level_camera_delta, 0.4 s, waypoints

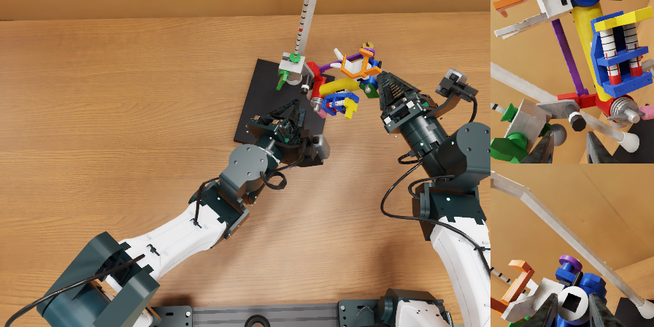R 239 614 357, -43 1 90, 65 70 30, 23. L 95 675 332, 54 4 84, 44 84 -33, 23. Camera 928, 0 95 32, 100 0 0

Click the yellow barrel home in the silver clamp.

R490505507493501472477 L496470496476505461501
